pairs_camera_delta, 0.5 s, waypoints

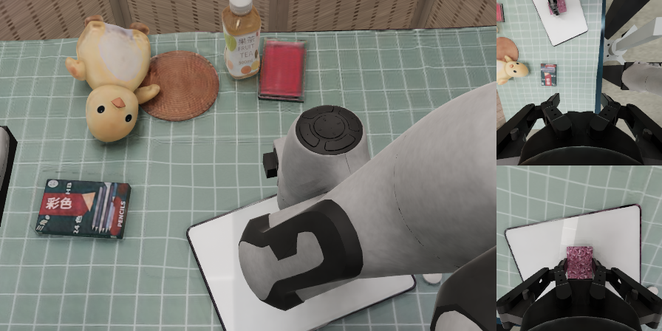R 78 116 899, -1 47 88, 98 -18 11, 50. L -270 86 594, 1 50 87, 2 87 -50, 85. Camera 867, 0 -50 -87

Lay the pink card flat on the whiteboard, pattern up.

R: position x=+1 y=+9 z=+2 rotation rx=-0.1 ry=+0.9 rz=+0.9 grip=-10
